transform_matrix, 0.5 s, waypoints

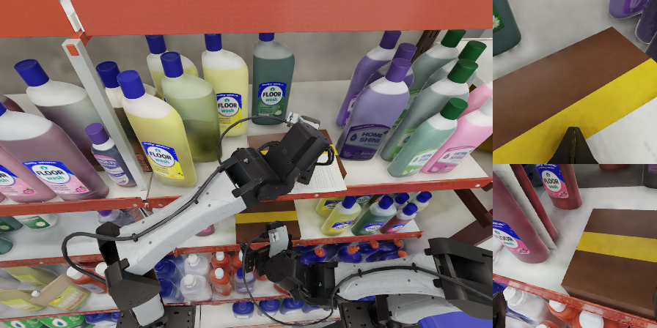R 181 27 134, 77 47 -42, 41 -88 -23, 97. L 297 -59 379, 77 -37 -52, -44 -90 0, 0. Camera -86 77 821, 62 -3 -78, -3 -100 2
right matrix: 0.483 0.412 0.773 0.181 -0.004 -0.881 0.473 0.027 0.876 -0.231 -0.424 0.134; gripper: 0.097
left matrix: 0.470 -0.438 0.766 0.297 -0.227 -0.899 -0.374 -0.059 0.853 0.002 -0.522 0.379; gripper: 0.000

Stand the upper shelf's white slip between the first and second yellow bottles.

right matrix: 0.387 0.412 0.825 0.168 0.182 -0.911 0.370 -0.113 0.904 0.007 -0.427 0.184; gripper: 0.098
left matrix: 0.366 -0.430 0.826 0.297 -0.308 -0.893 -0.328 -0.054 0.878 -0.134 -0.459 0.419
